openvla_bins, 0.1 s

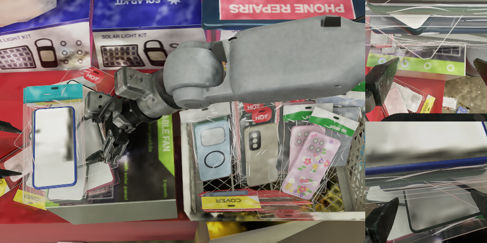R -195 37 759, -72 37 59, -15 -91 39, 88. L -331 64 765, 60 23 76, 15 90 -40, 88. Camera 1123, 0 -40 -92

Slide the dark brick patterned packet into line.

126 126 124 128 128 128 255 130 128 128 128 128 128 255
